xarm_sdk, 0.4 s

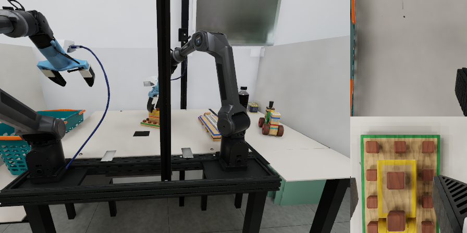R 364 -22 88, 17 32 -93, 86 -51 -1, 59. L 219 272 237, 67 -7 -74, -9 -100 1, 95. Camera -494 -54 318, 95 -8 -31, -9 -100 0
right.set_servo_cartesian([363.9, -21.8, 88.0, -179.2, -21.6, 59.3])
right.set_gripper_position(529)
left.set_servo_cartesian([218.5, 272.0, 236.6, 179.4, -42.2, -5.1])
left.set_gripper_position(845)

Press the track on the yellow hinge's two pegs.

right.set_servo_cartesian([357.8, -67.7, 123.6, -180.1, -23.0, 51.8])
right.set_gripper_position(541)
left.set_servo_cartesian([218.5, 272.1, 236.8, 179.4, -42.2, -5.1])
left.set_gripper_position(849)
